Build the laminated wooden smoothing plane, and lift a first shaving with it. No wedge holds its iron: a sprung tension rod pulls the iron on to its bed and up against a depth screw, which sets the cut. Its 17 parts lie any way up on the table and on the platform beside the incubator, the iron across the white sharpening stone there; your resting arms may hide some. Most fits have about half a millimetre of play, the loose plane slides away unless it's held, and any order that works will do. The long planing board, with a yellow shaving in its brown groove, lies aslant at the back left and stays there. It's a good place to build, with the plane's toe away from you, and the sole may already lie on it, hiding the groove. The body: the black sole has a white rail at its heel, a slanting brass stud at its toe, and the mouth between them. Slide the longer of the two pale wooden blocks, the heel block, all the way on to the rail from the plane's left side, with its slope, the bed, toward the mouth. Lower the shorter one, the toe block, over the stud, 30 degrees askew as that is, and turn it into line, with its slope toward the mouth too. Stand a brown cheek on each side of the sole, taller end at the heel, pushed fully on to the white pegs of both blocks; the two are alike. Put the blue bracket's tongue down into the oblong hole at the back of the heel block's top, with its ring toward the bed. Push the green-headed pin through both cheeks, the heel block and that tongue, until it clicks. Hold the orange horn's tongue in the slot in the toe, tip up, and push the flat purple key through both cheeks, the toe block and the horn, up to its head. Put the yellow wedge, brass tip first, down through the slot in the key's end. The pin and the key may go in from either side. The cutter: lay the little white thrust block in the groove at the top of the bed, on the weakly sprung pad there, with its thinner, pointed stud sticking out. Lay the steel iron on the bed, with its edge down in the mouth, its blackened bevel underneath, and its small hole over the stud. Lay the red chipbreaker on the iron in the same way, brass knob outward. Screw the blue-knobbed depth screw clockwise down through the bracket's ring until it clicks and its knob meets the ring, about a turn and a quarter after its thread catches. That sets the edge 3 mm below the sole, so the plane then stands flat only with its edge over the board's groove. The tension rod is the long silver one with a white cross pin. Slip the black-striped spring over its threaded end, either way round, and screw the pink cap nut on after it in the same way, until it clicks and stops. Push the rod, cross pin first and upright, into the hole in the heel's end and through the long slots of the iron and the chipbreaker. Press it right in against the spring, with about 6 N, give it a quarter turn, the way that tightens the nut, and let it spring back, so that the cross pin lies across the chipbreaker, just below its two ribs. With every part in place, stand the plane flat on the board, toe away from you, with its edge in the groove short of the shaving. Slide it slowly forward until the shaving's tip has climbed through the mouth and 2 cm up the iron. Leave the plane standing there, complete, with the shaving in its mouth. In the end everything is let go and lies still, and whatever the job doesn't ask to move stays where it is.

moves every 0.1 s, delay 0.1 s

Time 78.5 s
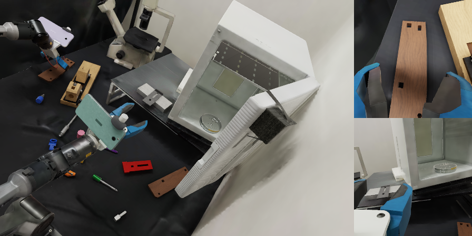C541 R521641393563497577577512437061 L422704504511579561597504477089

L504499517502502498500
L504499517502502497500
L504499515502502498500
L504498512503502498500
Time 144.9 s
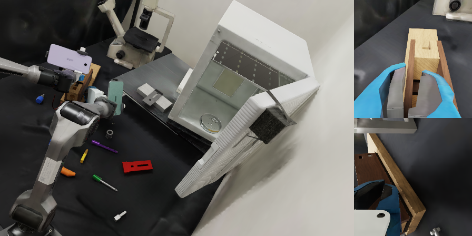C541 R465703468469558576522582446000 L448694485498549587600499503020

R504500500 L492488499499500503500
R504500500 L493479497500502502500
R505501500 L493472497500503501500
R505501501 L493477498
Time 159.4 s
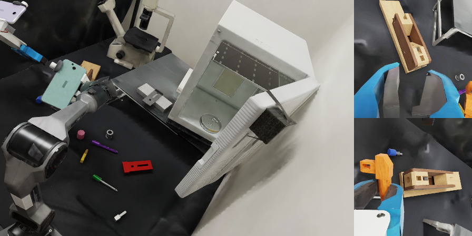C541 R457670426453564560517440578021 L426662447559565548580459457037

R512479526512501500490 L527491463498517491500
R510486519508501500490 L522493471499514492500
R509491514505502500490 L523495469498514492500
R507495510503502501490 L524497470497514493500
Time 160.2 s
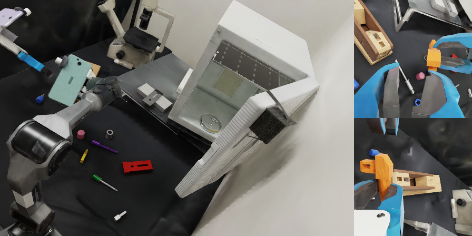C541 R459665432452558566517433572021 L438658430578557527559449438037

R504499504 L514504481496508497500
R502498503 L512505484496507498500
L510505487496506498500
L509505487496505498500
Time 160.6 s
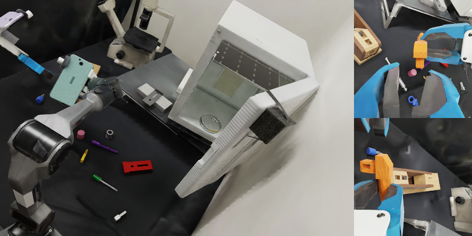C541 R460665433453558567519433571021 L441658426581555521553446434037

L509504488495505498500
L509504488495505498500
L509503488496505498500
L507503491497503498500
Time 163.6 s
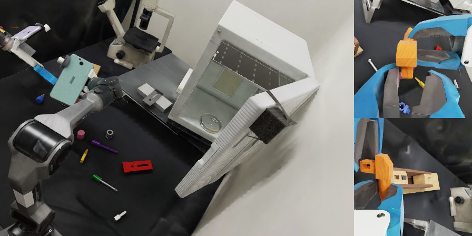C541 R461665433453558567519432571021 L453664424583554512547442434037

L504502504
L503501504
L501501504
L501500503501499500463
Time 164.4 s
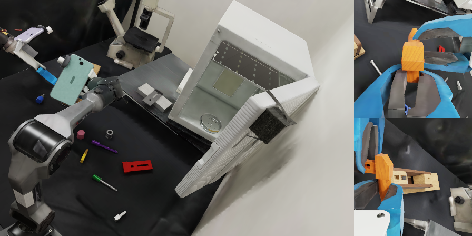C541 R461664433453558567518432571021 L454666425583555513549443434015

L502496499500500499486
L502496499
L502496499
L501496499
L501496499
L501496499
L501497499
L501497499
L501497499
L501497499
L501497499
L501497499
L501498499
L500498499
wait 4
R500501500500500500515
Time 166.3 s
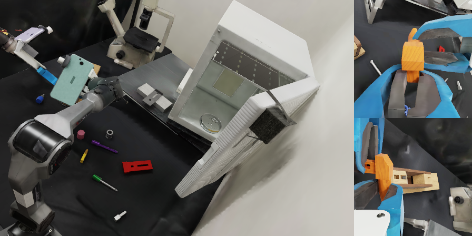C541 R461664433453558567519432571021 L454666425583555513549443434015

R500501500500500500515
R500501500500500500511
L497506505
L496510507501499503490
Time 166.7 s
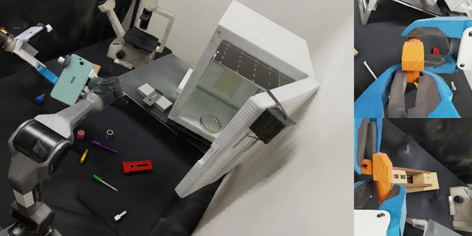C541 R461664433453558567519432571035 L456663423584552512546440434015

L496510507501499503490
R502496495 L496509506501499503490
R505493491 L497508505
R508488484 L498507503
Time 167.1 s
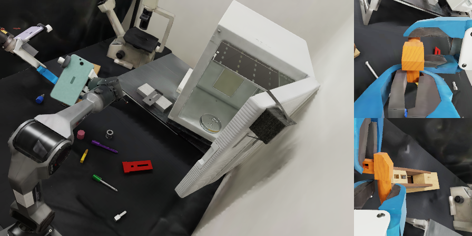C541 R462664433454558567519432571035 L455664424584553513547442434015

R512483480 L499505502
R511482479501500499500 L499504501
R510482481 L500502501
R506486487
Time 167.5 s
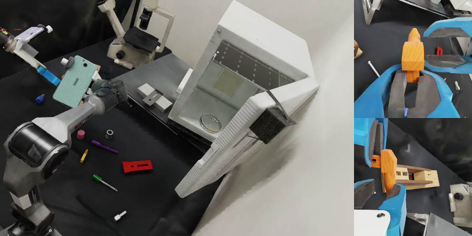C541 R465660427453557568520432571035 L455665425583554513548442434015

R504492492
R502494496
R502495497
R502495497
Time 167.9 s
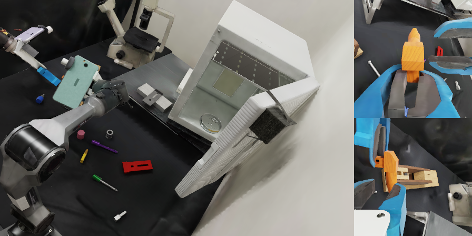C541 R465659426453557568520432571035 L455665425583554513548442434015

R502495497
R502496497
R501497498
hold
hold
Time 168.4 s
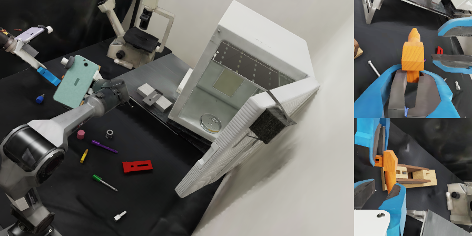C541 R466658425454557568519431570035 L455665425583554513548442434015

hold
hold
hold
R502497501500503501500 L499502505499497500490
R504494502500505503500 L498503511499495500490
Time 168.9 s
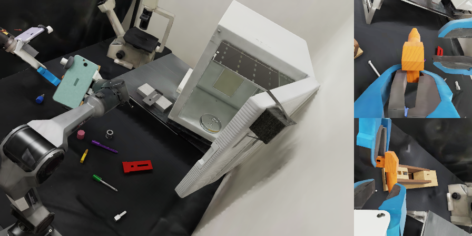C541 R465658425454557568519432571035 L455665425583554513548442434015

R508487503500510507500 L495506524498488499490
R513482505499514510500 L492508535497483499490
R515476507500518513506 L489508543496479498490
R515473508500519515506 L488506546496478497490
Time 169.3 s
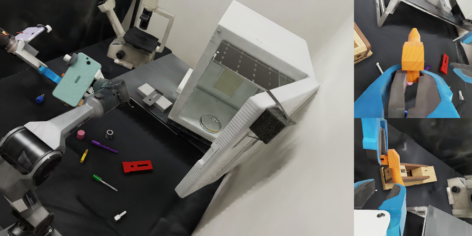C541 R468654425458555572532435569037 L452668433580555524558440445015

R511479507501514511500 L491503534498484497490
R511478507501514512500 L491501534498484495490
R512476506501515514500 L489501537498483494490
R510480505501513511500 L491500530499486495490
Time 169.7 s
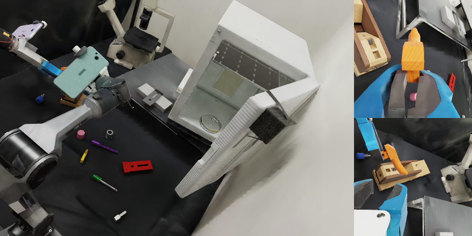C541 R472648426463551578550441563040 L449669445576553538565436459015

R508481504501513513505 L490496533500484494490
R507483503500514515505 L489493537500482492490
R505487502498515519500 L488489541500481488490
R503491501497515521500 L489486541500481486490
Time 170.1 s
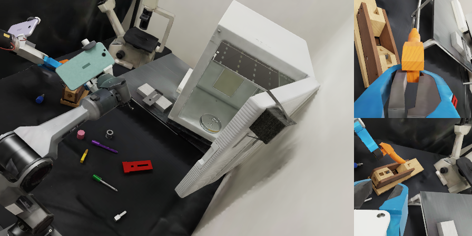C541 R474642426468547582566449555044 L446669456571548551567431473015

R501496500496515522500 L490481538501482483490
R499499499495514522500 L491477536502483481490
R499499499494514523500 L494473530502487479490
R499499499495514523500 L497469524502490478490
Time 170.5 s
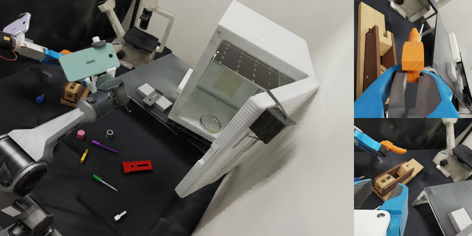C541 R473641425470545584583468546044 L442665468567536565557419486015

R499499499495514523500 L502467515502494477490
R499499499495514523500 L506465508501496475490
R499498499495514523500 L510467499499500474490
R499498499495514524500 L514468490498504474490
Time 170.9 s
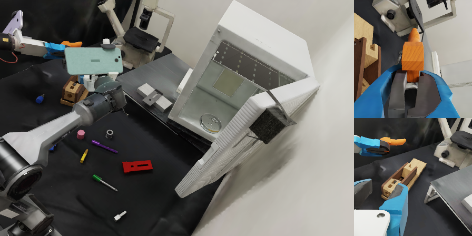C541 R473640424473544586593491535044 L443657473568520571537408490015

R500498500495514524500 L518471479497510476490
R500498500496514524500 L520474472496512477490
R500498500496513524500 L521479465494514479490
R500497500496513524500 L520482461493515481490
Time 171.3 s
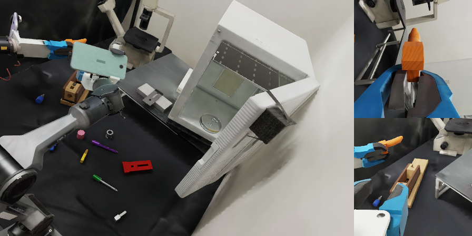C541 R472639423475542587597514521044 L449650467577505564513401493015

R500497500496513524500 L519486458491517483490
R500497500496514524500 L518489455490518484490
R501497500496513524500 L516492452488518486490
R501497501496513525500 L514495451487519488490
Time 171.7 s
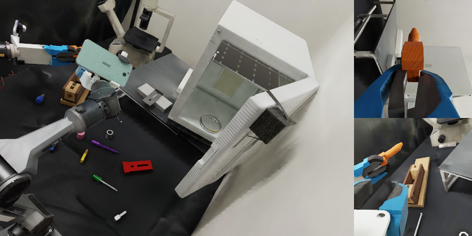C541 R471638422477541588593537507044 L455648454587498549495400504015

R501498501496513525500 L512499451486519490490
R501498501496513525500 L510500450485519491490
R502498501498510518500 L507500463490513494490
R502498501498509518500 L505502464489513495490
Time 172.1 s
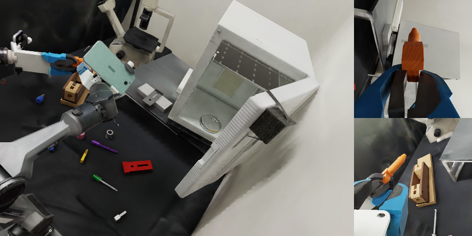C541 R471637422479540589582557494044 L459649440594496533488403521015

R502498501498510520500 L503504461488514496490
R502498501498508517500 L502502468490511496490
R503498501498509518500 L501503466489512497490
R504498501498510520500 L501504464489512498490
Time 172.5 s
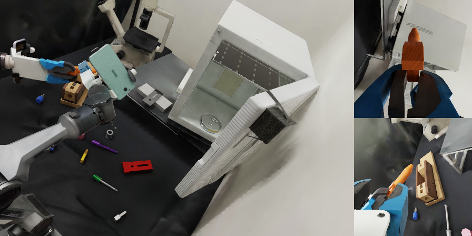C541 R471636421480539590572568487044 L460651431597496523488406533015

R502500500497511523500 L500503466489512498490
R502502500496512525500 L499502471491510498490
R498509499494511525500 L498499481495506498490
R495516499493509525500 L498497490497503498490
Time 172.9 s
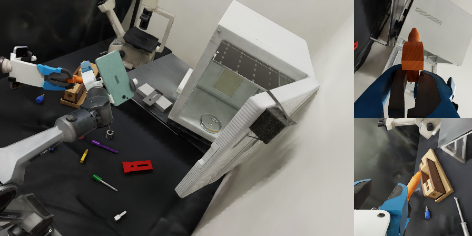C541 R471637421482538591553582476044 L460653422599497513492410544015

R491522498492508524500 L499497495
R489523497492506522500 L499496496
R490518498493505518500 L499496496
R492514499494504515500 L498496497
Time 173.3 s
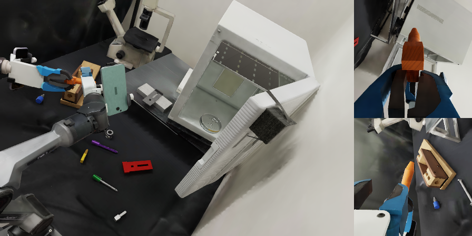C541 R469643419479542588532588466044 L460653422599497512492411545015

R493512499495504513500 L499496497
R494512499496503511500 L499497498
R494512499496503510500 L499498499
R495511499496503509500 L499498500
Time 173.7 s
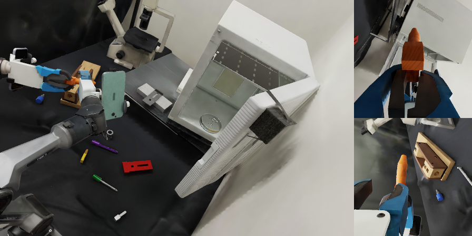C541 R467647418478544587522589461044 L460653421599496511491411545015

R495510499497503509500
R495510499497503509500
R496509500497502507500
R497505501498502506500
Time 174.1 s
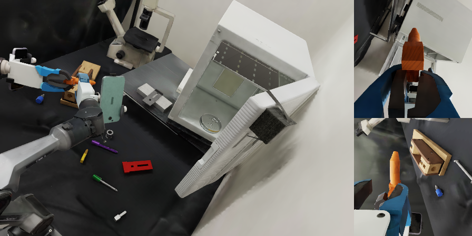C541 R466649417477545586516589458044 L460652420599496511491411545015

R498503502499502504500
R498503502499501504500
R499503501499501503500
R499503501499501503500
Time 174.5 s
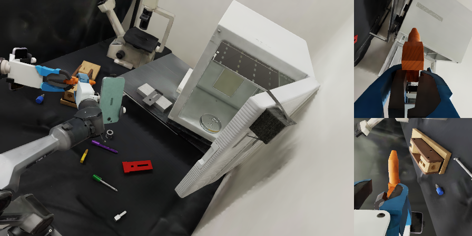C541 R466649417476545586514589457044 L460652421599496512491411545015

R499503501
R499502501
hold
hold
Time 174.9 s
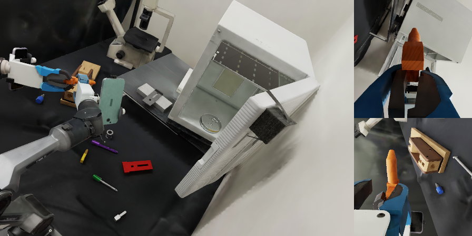C541 R465650417476545586512589456044 L460652421599496512491411545015

hold
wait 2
R500502504
R499504508
R499507516501499501500
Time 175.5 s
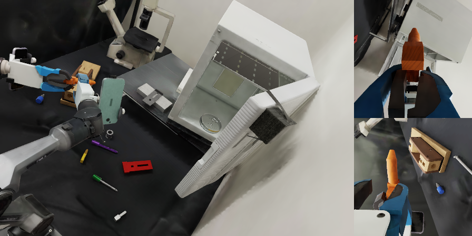C541 R465650418476545586511589456044 L460652421599496512491411545015

R499509520
R499508516
R499507514500499500500
R498507513
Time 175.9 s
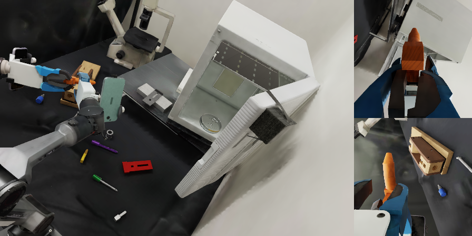C541 R465653424475544586510590457044 L460652421599496512491411545015

R498506513
R499502511
R500499509
R499498509
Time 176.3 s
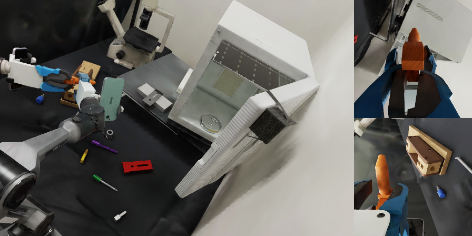C541 R464656427474545585509589456044 L460652421599496512491411545015

R499498509
R499498508
R499497508
R499497507
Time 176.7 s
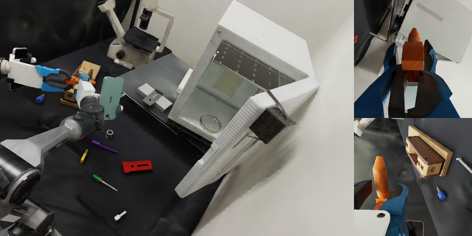C541 R463657429474545585509589456044 L460652421599496512491411545015

R500496505
R500496504
R500495503502499499462
R500495502502499499462
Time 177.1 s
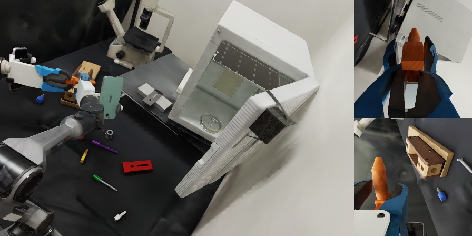C541 R463658430474545585509589456030 L460652420599496512491411545015

R500495502502499498477
R500498500501499499486 L500499502
R500498500501499499486 L500499501
R500498500501499499486
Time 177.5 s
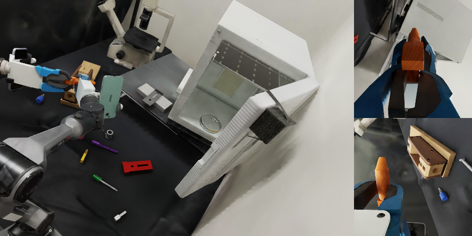C541 R463657431474544586510590457022 L460652420599496511491411545015

hold
hold
hold
hold
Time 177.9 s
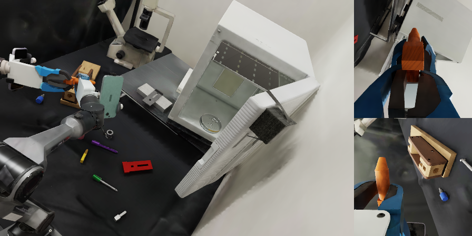C541 R463657431474544586510590457022 L460652420599496512491411545015

hold
L501499501500500500515
L501500501500500500515
L501500501500500500512
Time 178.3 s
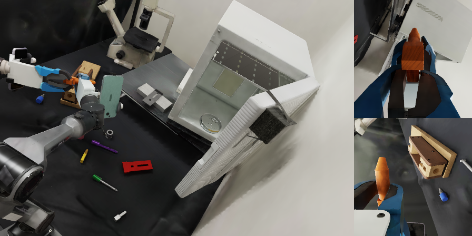C541 R463657431474544586512590458022 L460652420599495512491411545027

hold
hold
hold
hold
L494502499
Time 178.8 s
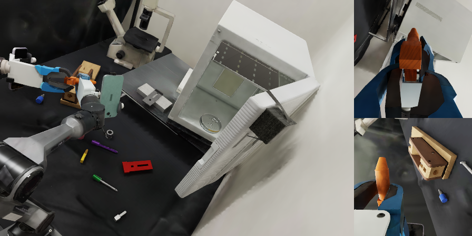C541 R463656431474544586512590458022 L460652421599495512490411545028

L487503498
L482503496
L482504491
L484504490
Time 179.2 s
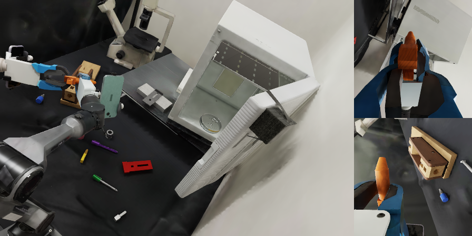C541 R463656431474544586510590458022 L456651422599495513489411545028

L487504491
L491505492
L492505492
L492505492
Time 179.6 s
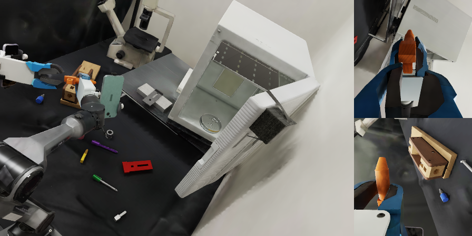C541 R463656431474544586510590458022 L452651422599494513489411544028

L490505491
L490506491
L492506491
L496506492
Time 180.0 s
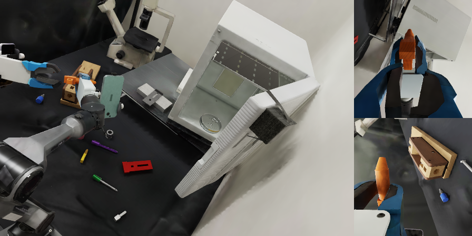C541 R463656431474544586510590458022 L449651421599494513489411544028

L498505493
L499505493
L499505494
L499505494
L499504495
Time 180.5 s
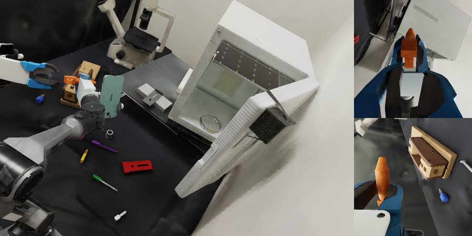C541 R463656431474544586510590458022 L449652420599495512490411545028

L499502496
hold
hold
hold
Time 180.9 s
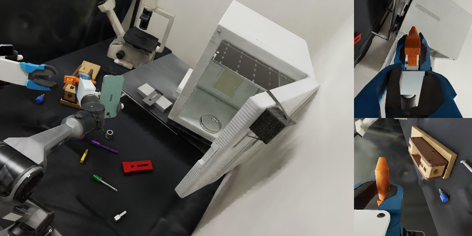C541 R463656431474544586511590458022 L449652419599495512490411545028

hold
R502496495
R504491489501499500490
R506483478502499501490
R508476469503498501490
R506479471503498501490
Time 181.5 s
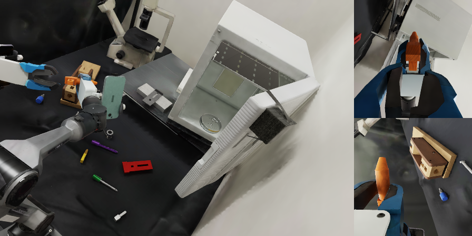C541 R466652426474542587512591460022 L449652419599495512490411545028

R501482467502498501490 L502498506500498501500
R498483464502497500490 L503497512500496501500
R496484464502497500490 L503496516500495501500
R487487467502496499490 L505492528501491500505
